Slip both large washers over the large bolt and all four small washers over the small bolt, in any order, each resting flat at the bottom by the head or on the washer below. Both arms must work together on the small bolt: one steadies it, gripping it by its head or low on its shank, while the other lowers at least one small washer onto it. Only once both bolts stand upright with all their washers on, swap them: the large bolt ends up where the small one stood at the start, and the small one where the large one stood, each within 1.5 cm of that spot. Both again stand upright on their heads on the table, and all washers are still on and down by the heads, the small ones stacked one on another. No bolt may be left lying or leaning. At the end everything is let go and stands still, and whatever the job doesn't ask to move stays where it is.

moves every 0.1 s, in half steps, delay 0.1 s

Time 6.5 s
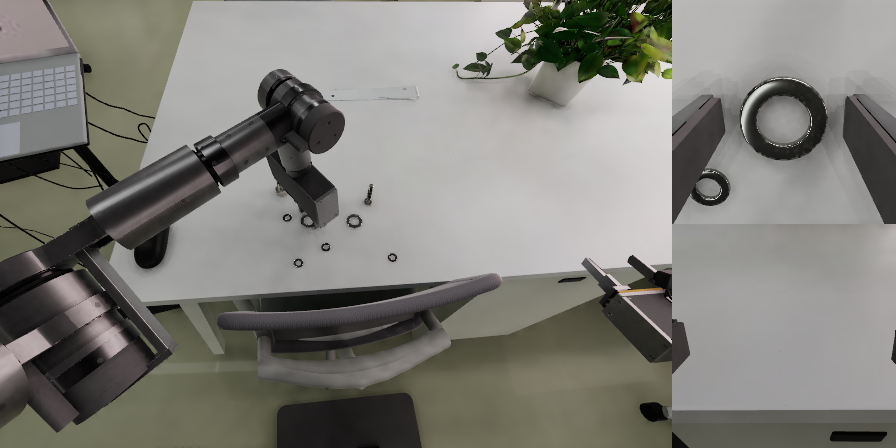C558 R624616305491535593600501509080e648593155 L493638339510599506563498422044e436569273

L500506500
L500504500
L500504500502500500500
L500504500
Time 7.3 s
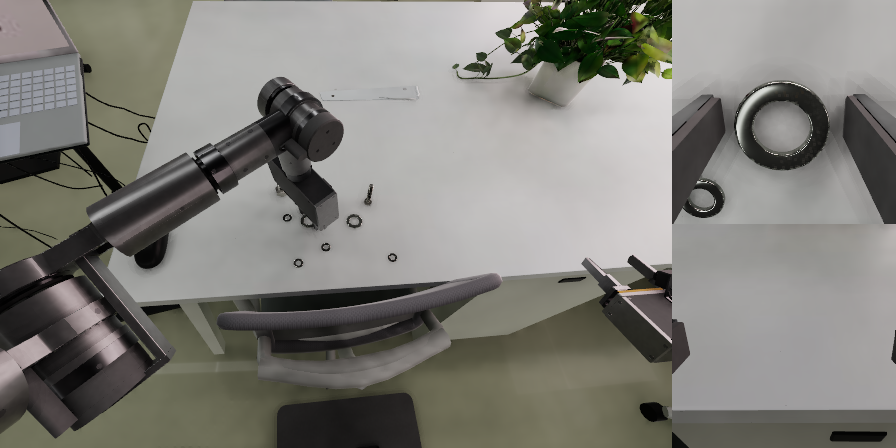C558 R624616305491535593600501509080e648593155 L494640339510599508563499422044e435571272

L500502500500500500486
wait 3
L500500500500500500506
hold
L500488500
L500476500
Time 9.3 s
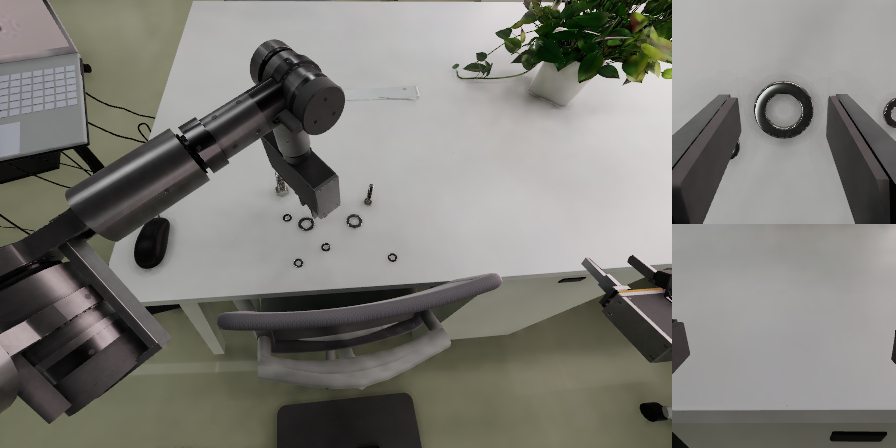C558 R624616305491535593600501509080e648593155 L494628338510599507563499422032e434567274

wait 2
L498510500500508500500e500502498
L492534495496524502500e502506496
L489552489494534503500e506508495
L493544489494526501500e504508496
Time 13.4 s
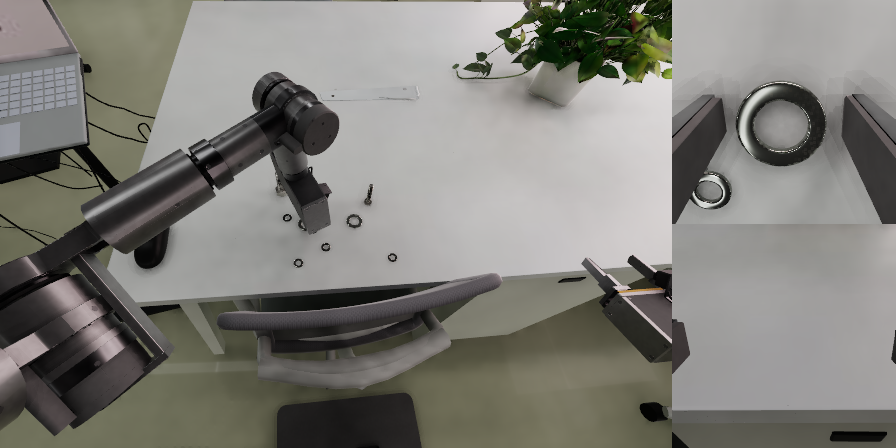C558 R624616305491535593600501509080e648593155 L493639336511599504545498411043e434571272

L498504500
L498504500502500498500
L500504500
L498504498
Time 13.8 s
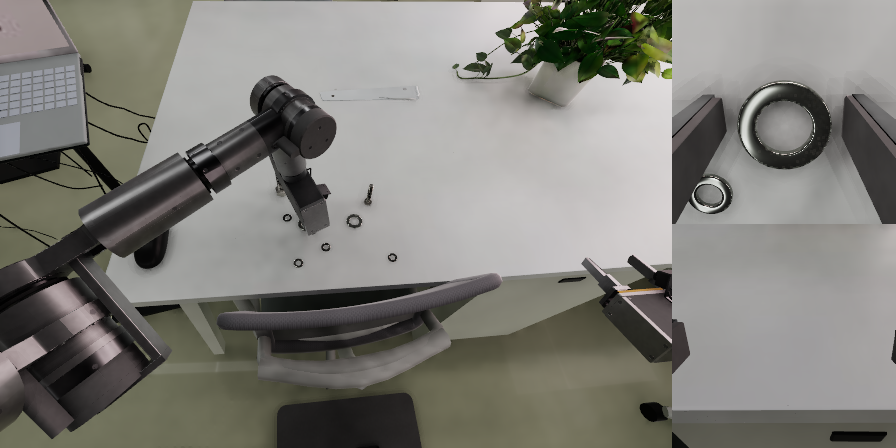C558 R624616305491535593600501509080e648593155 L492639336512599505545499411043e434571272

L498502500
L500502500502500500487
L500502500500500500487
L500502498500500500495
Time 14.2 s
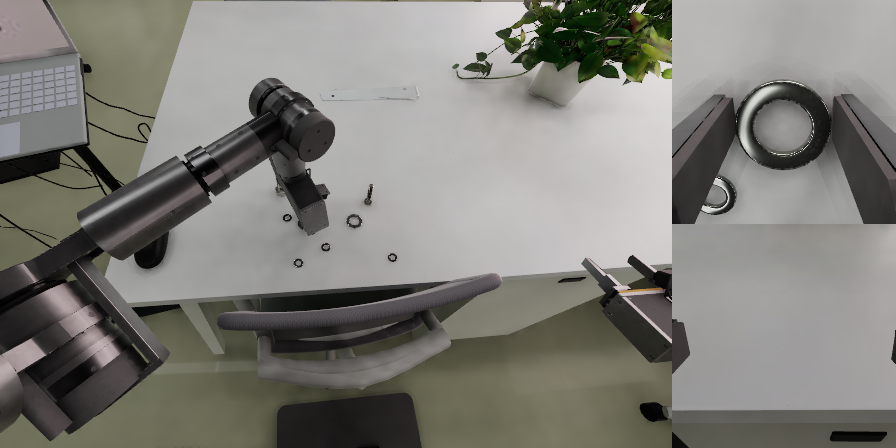C558 R624616305491535593600501509080e648593155 L492640337512599506545500411035e433572271

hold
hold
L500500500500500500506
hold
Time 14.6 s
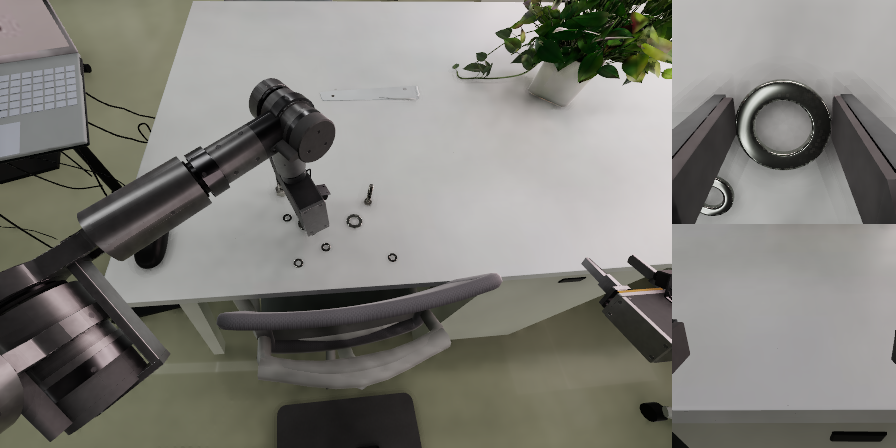C558 R624616305491535593600501509080e648593155 L492640337512599506545500411035e433572271

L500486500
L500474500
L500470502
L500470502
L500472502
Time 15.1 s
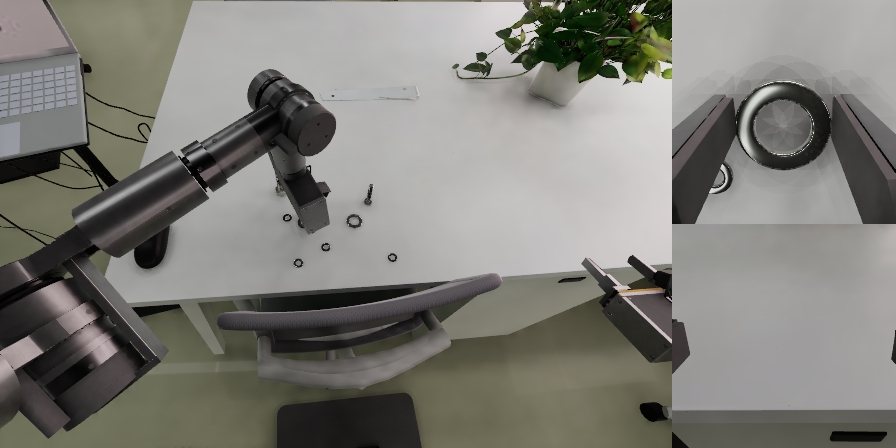C558 R624616305491535593600501509080e648593155 L492636336512599505545499411035e433571272

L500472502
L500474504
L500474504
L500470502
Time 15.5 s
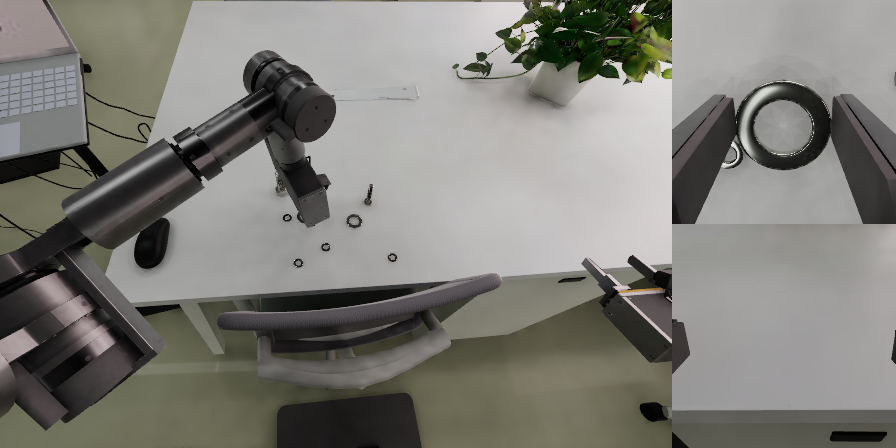C558 R624616305491535593600501509080e648593155 L492630336512599505545499411035e432569273

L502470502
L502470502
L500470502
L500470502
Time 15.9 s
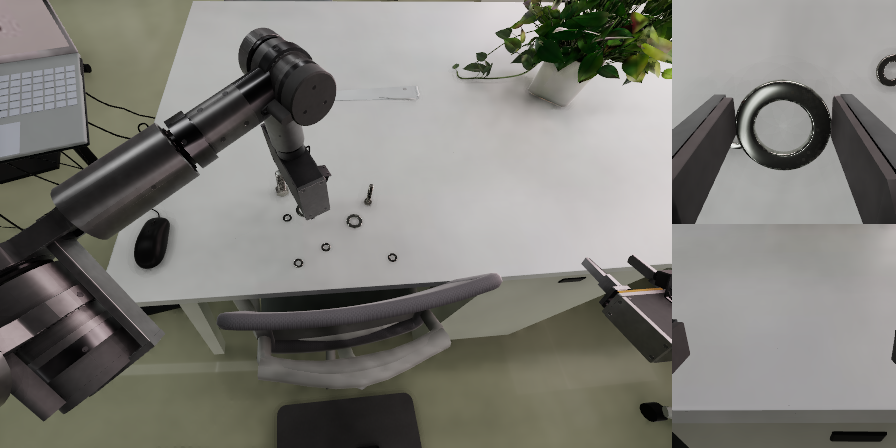C558 R624616305491535593600501509080e648593155 L492625336511599505545499411035e432567274

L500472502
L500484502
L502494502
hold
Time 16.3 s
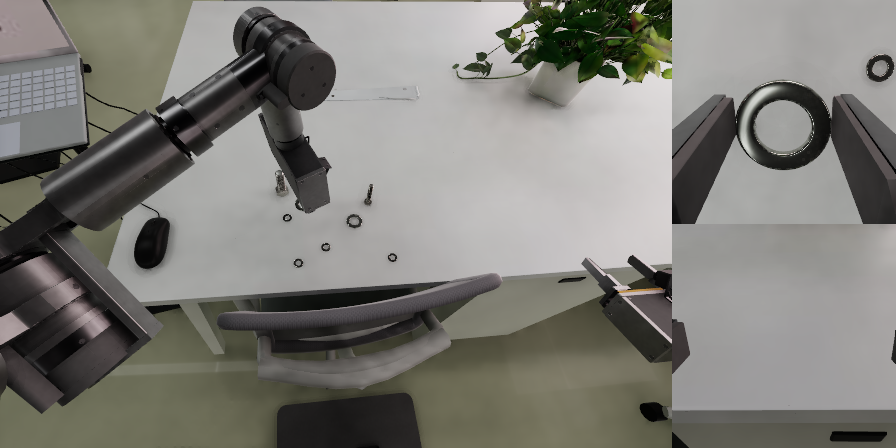C558 R624616305491535593600501509080e648593155 L492620336511599505545500411035e432565275

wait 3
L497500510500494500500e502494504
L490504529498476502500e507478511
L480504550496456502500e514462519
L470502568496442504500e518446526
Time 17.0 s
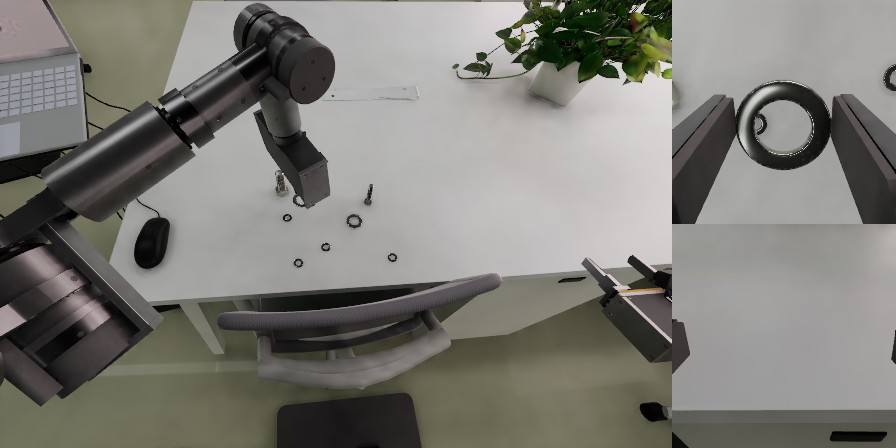C558 R624616305491535593600501509080e648593155 L490621340510599505557499418035e433562277

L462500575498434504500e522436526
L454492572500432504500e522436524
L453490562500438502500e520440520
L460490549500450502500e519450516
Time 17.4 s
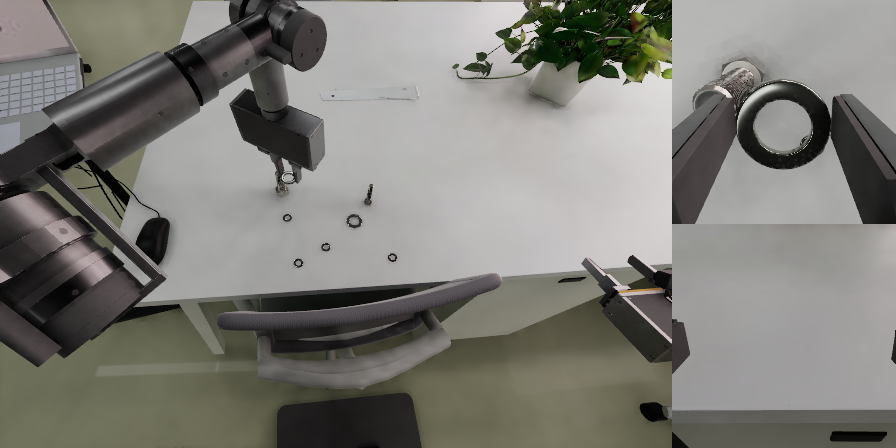C558 R624616305491535593600501509080e648593155 L481622355505600507590499456035e437551282

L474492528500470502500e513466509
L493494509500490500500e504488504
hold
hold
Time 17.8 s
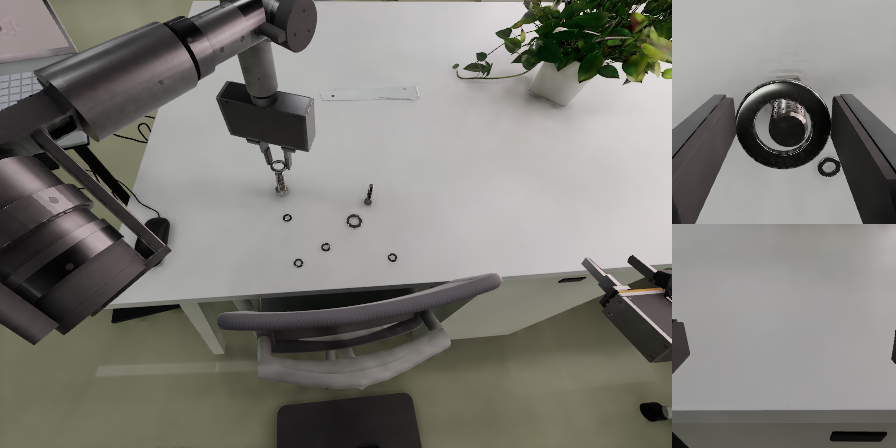C558 R624616305491535593600501509080e648593155 L477621360502600507596500474035e439545284

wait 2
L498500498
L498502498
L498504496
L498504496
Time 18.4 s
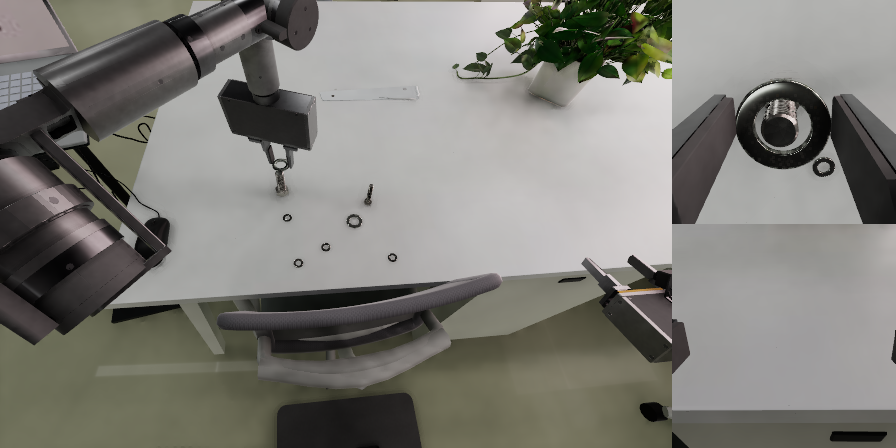C558 R624616305491535593600501509080e648593155 L478620360503600508596499473035e439545284

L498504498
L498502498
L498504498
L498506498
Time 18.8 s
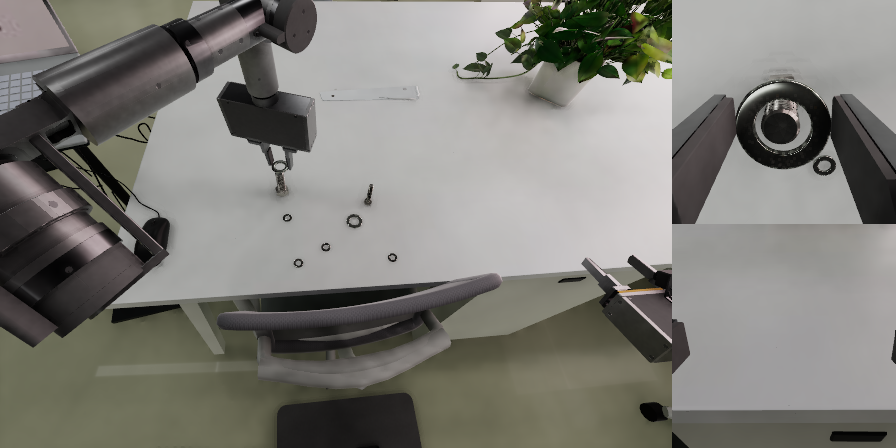C558 R624616305491535593600501509080e648593155 L478621360503600508596499473035e438546283

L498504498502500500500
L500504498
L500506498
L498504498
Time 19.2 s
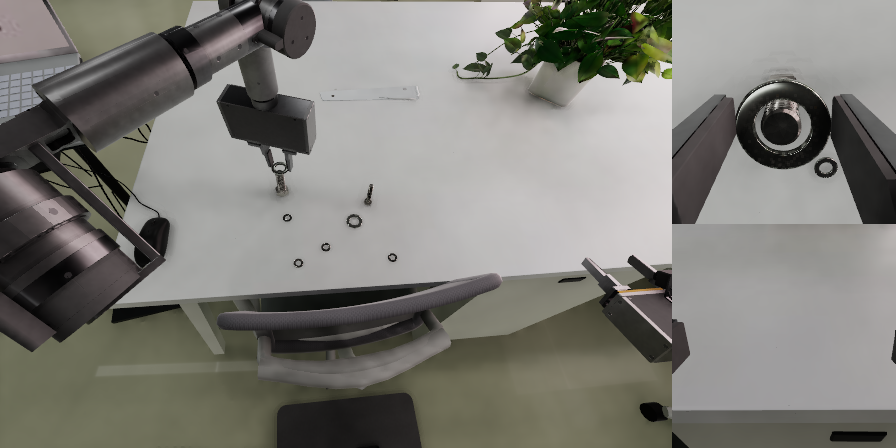C558 R624616305491535593600501509080e648593155 L478621360503600509596499473035e437547283

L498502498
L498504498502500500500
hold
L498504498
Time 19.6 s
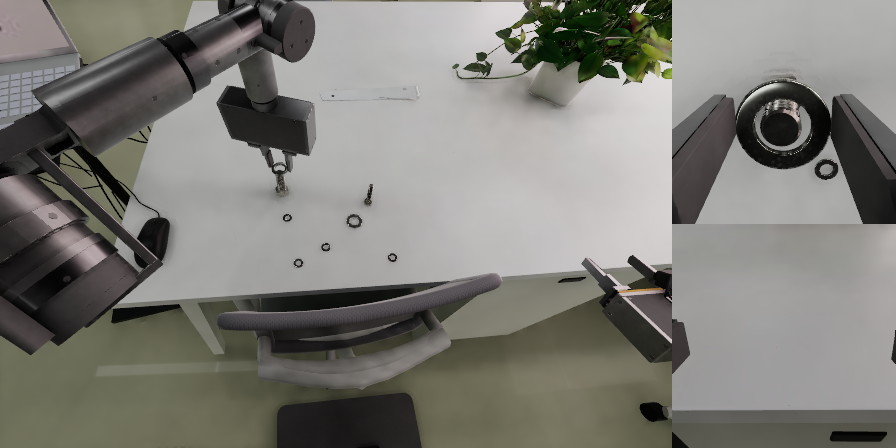C558 R624616305491535593600501509080e648593155 L477622360503599510596499473035e436548283

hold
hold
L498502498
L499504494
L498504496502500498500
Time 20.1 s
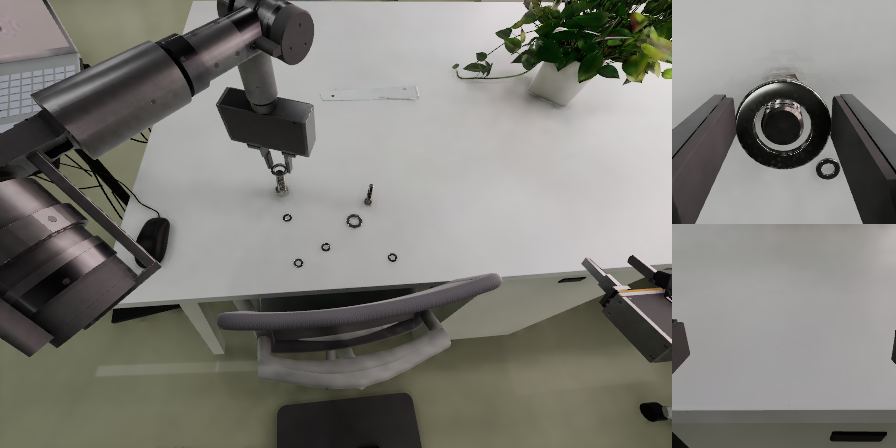C558 R624616305491535593600501509080e648593155 L477622359503599510596499473035e435549282

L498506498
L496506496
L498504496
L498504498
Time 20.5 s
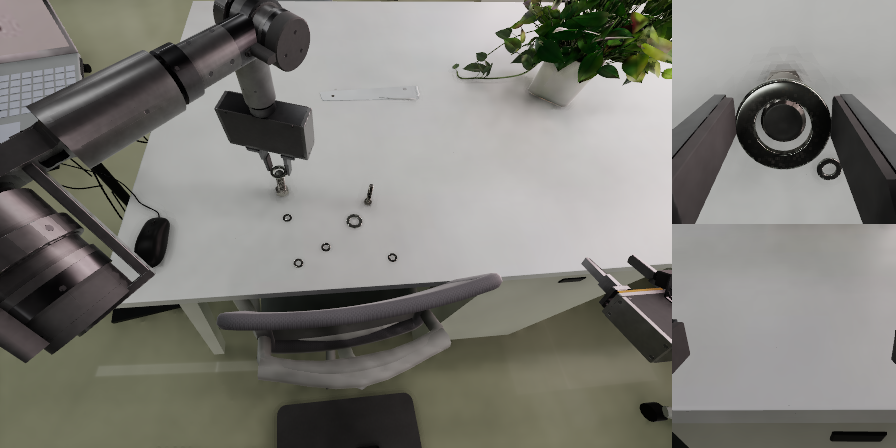C558 R624616305491535593600501509080e648593155 L477623358504599510596499473035e434552282

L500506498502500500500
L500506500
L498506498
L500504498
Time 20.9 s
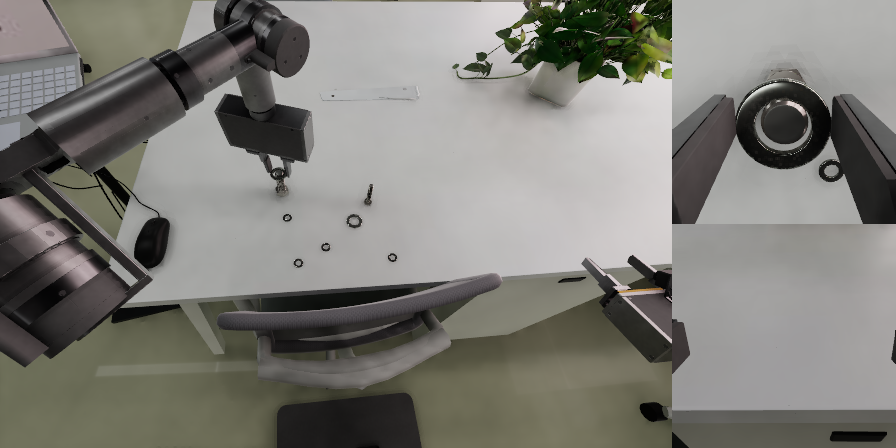C558 R624616305491535593600501509080e648593155 L477624358504599511596499474035e433553281

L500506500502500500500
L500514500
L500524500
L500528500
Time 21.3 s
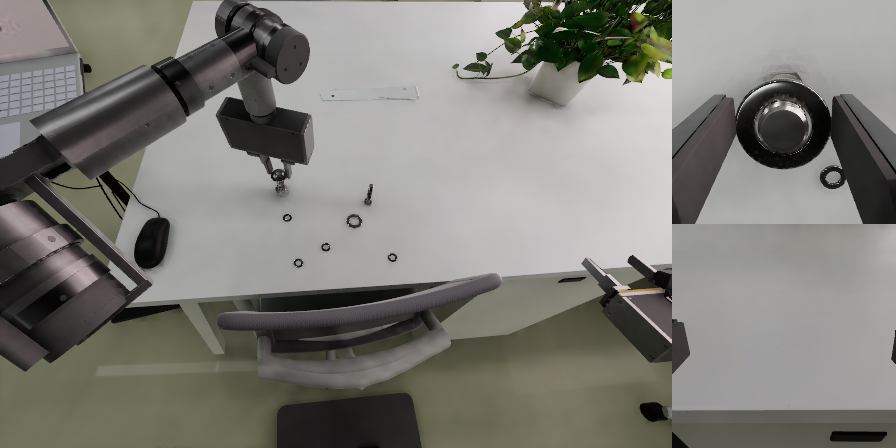C558 R624616305491535593600501509080e648593155 L477626358504599512596500474035e432554281

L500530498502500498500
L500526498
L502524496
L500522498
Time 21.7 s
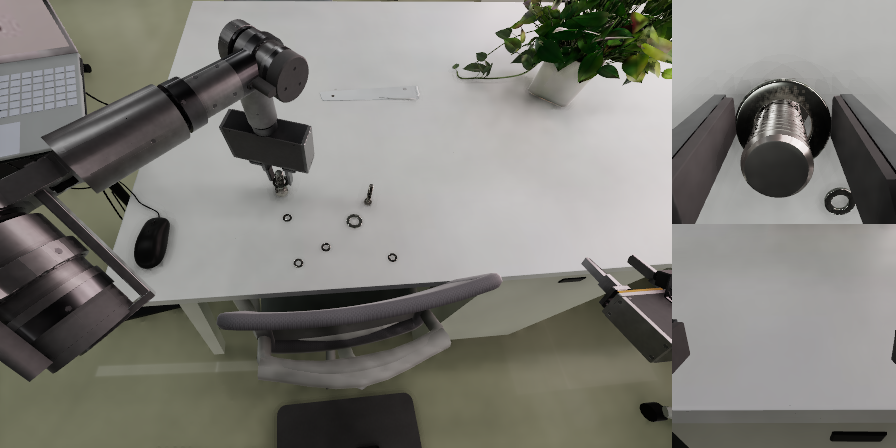C558 R624616305491535593600501509080e648593155 L477631358505599513596499474035e432557280

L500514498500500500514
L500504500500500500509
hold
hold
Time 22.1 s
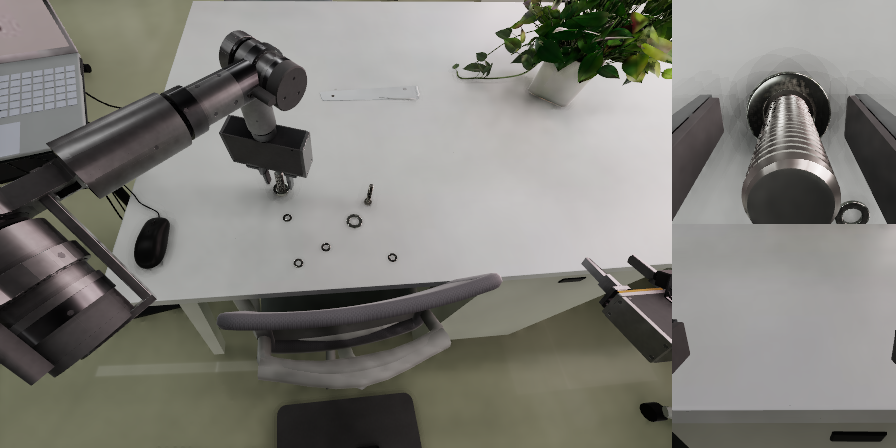C558 R624616305491535593600501509080e648593155 L476634358504599513597499474045e432558279

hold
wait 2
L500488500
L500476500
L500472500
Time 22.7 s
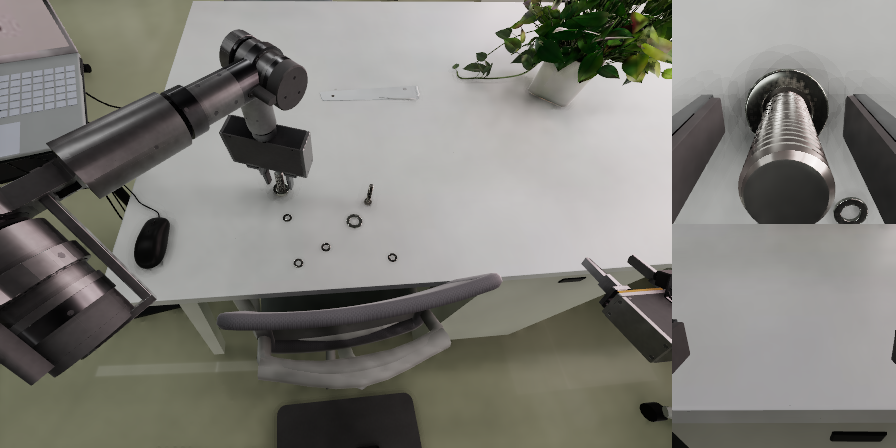C558 R624616305491535593600501509080e648593155 L476633358504599513596499474044e432558279

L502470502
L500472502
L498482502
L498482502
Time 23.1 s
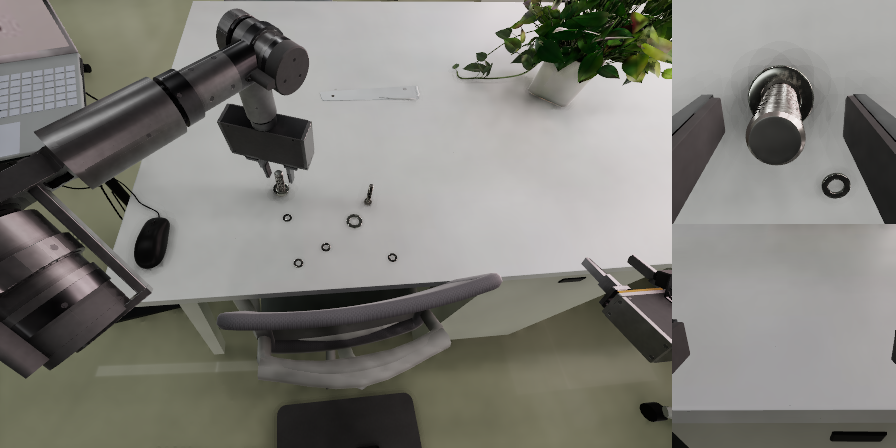C558 R624616305491535593600501509080e648593155 L477628358504599513596499473044e432556280

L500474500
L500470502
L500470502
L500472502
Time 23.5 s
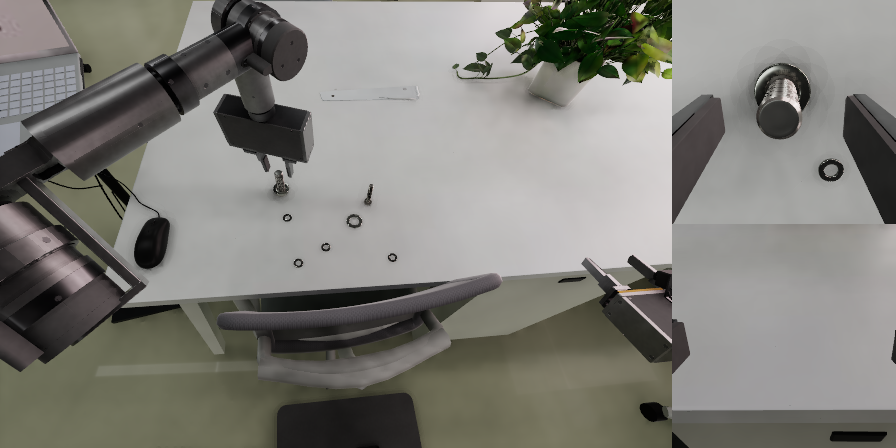C558 R624616305491535593600501509080e648593155 L477622358504599513596499473044e431554281

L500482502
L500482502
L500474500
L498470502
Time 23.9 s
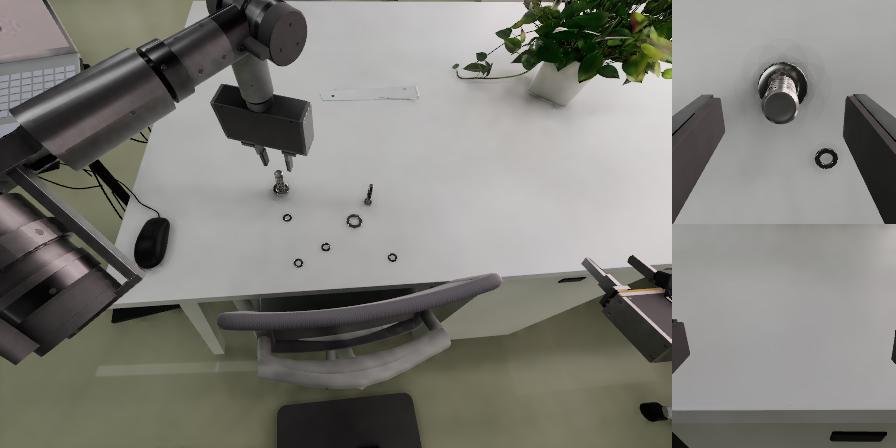C558 R624616305491535593600501509080e648593155 L477618358504599513596499473044e431552282

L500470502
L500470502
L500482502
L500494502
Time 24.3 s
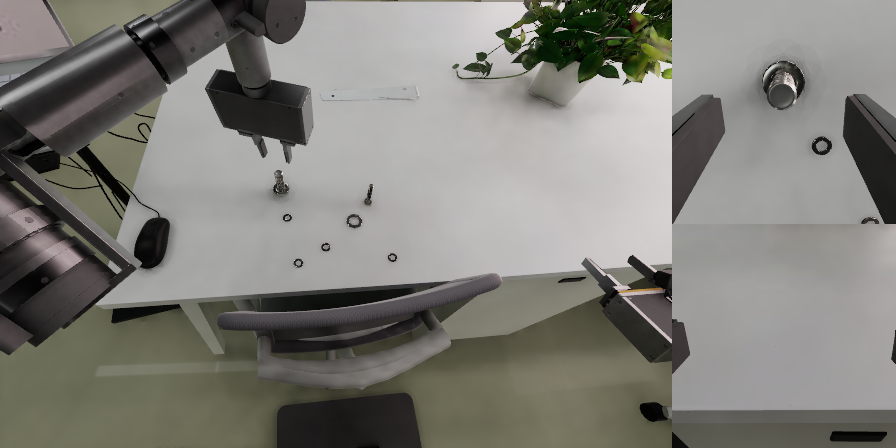C558 R624616305491535593600501509080e648593155 L477612358504599513596499473044e431550282

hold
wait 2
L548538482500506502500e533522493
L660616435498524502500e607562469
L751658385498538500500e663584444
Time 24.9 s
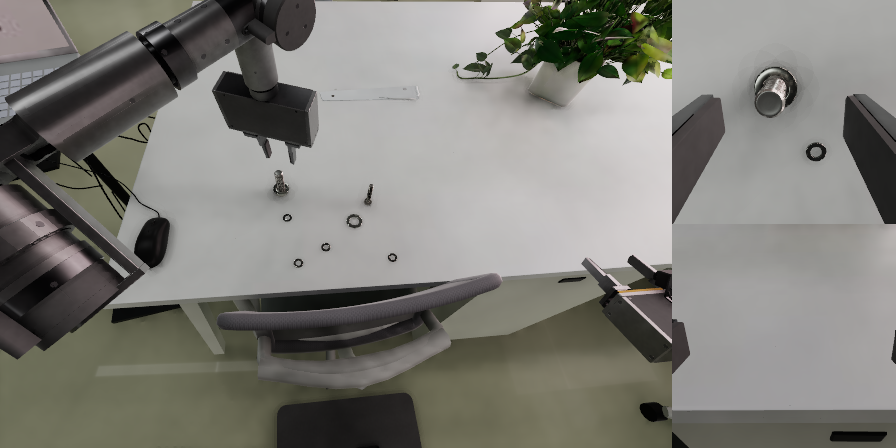C558 R624616305491535593600501509080e648593155 L484617356503599514595501470044e435552281

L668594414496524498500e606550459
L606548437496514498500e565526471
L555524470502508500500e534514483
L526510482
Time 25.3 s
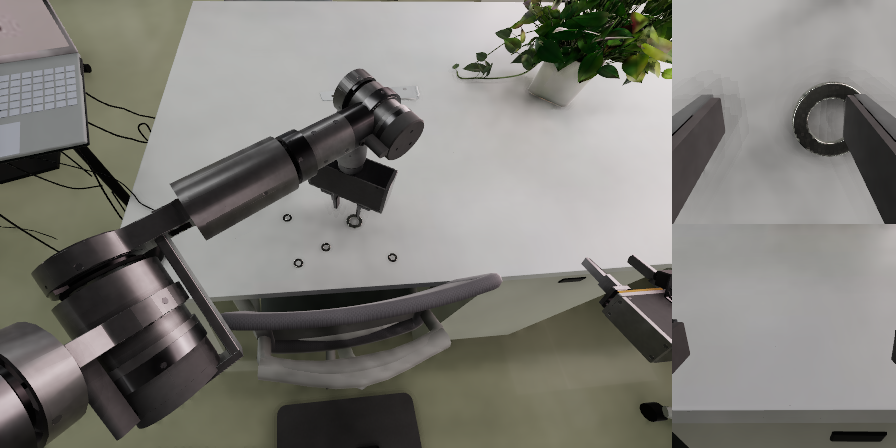C558 R624616305491535593600501509080e648593155 L515636341506599513589500455044e455562274

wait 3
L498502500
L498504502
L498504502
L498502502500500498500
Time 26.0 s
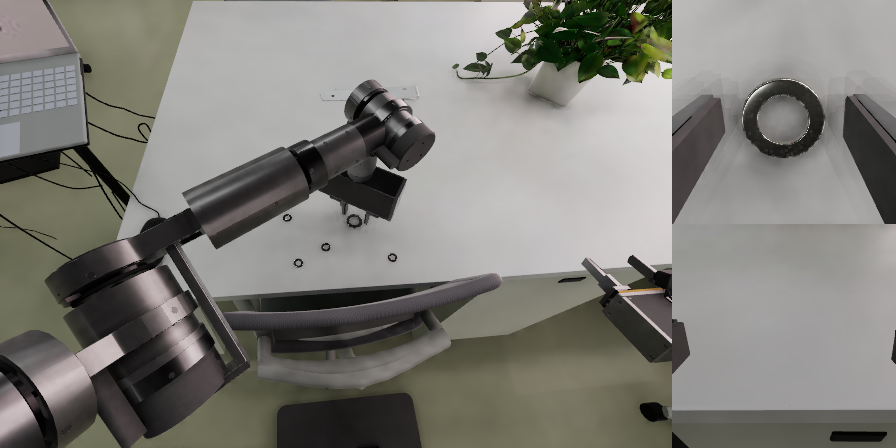C558 R624616305491535593600501509080e648593155 L518637339507599512589500454044e457563273

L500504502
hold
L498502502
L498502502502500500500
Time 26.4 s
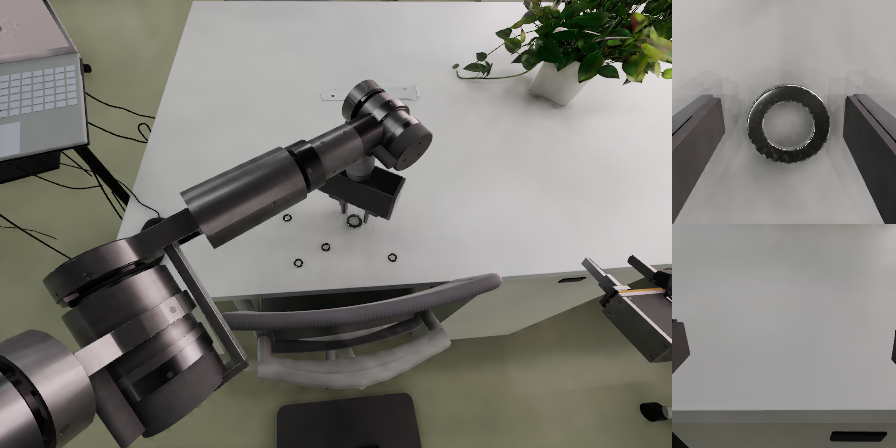C558 R624616305491535593600501509080e648593155 L517637340507599513589500454044e457563273

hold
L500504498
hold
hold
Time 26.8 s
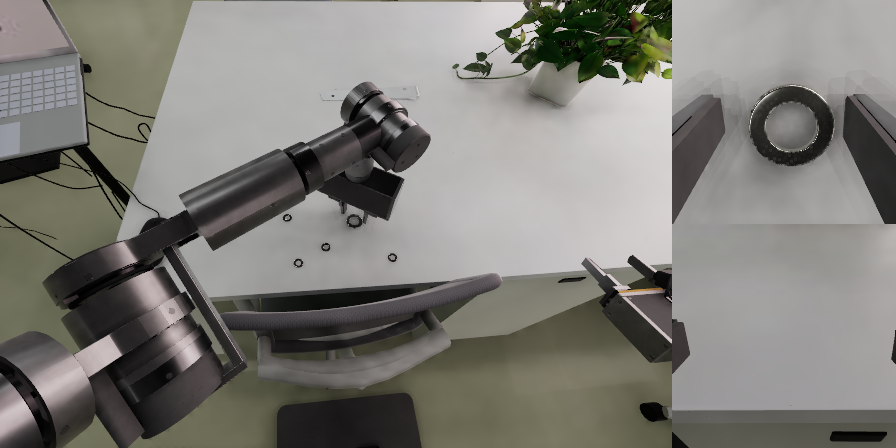C558 R624616305491535593600501509080e648593155 L517638340507599513589500454044e456564273

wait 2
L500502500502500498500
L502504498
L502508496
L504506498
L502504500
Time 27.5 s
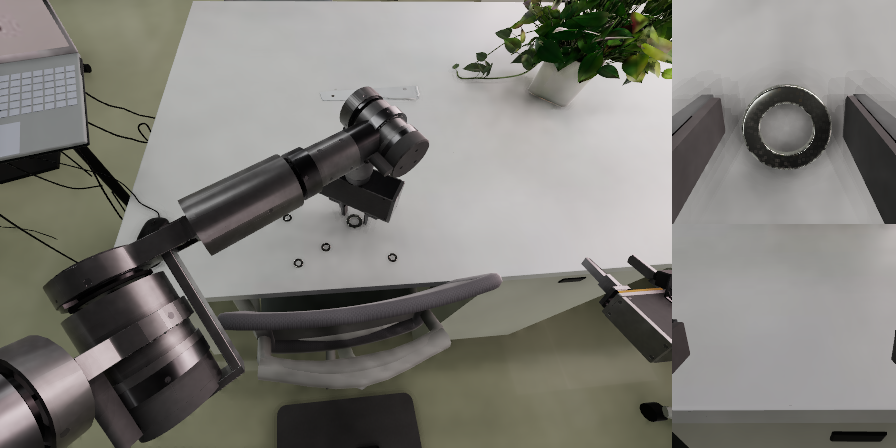C558 R624616305491535593600501509080e648593155 L518638340508599514589499454044e456565272

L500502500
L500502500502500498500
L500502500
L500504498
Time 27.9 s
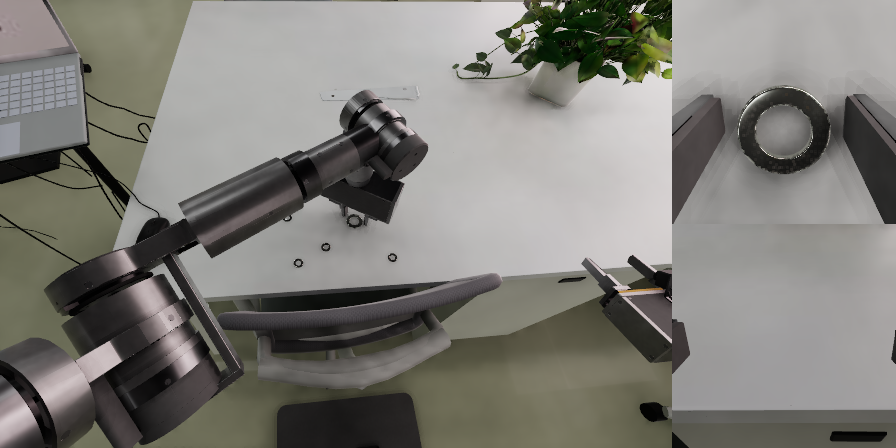C558 R624616305491535593600501509080e648593155 L518639340508599515589499454044e455566272

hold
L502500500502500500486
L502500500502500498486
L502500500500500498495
